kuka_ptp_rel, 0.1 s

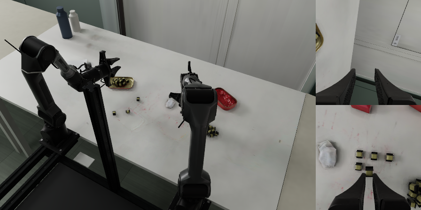R joints 30 112 -74 -5 42 28, 372 -109 49, 24 6 -97, 7 -100 -5, 12. L joints -8 89 -16 3 -59 -108, 367 253 168, 98 -13 -16, 19 19 96, 33. Camera -400 -388 925, 60 33 -72, 49 -87 0

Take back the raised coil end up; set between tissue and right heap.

R: PTP_REL {A1 0.03, A2 0.61, A3 0.08, A4 0.06, A5 -0.31, A6 -0.12}
R: GRIP(5.6)
L: GRIP(33.9)
